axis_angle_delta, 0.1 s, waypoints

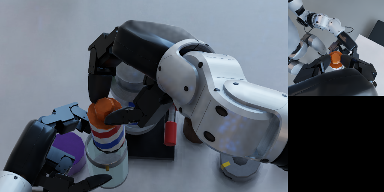R 278 41 305, -34 52 -78, 85 52 -2, 18, tips -13 63 126, -14 90 123, -50 35 57. L 280 55 171, 7 -96 -26, 100 8 -1, 51, tips 9 49 127, 11 110 134, 44 38 56. Camera 4 -1 863, 46 1 -89, 2 -100 0

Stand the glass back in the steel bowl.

right position: 0.0 0.0 -0.1; rotation: 0.60 0.71 -0.37 0.3; gripper: 0.0; index: 0.0 0.0 0.0
left position: -0.3 -0.9 0.3; rotation: 0.01 0.12 -0.99 1.4; gripper: 0.6; middle: 0.0 0.0 0.0
